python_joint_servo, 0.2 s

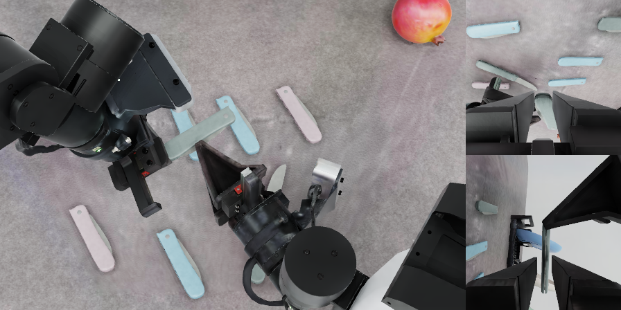R joints 56 109 20 88 20 90, 272 0 128, 81 58 -1, 0 2 100, 16. L joints -38 91 71 -48 11 28, 269 49 137, 17 -39 -91, 93 38 1, 19. Camera 2 -15 723, 41 -2 -91, -1 -100 2
right.servo_j([0.973, 1.902, 0.347, 1.537, 0.358, 1.568])
right.gripper.move(0.016)
left.servo_j([-0.666, 1.583, 1.238, -0.830, 0.184, 0.489])
left.gripper.move(0.019)

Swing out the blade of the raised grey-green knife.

right.gripper.move(0.000)
left.servo_j([-0.666, 1.583, 1.238, -0.830, 0.183, 0.489])
left.gripper.move(0.000)
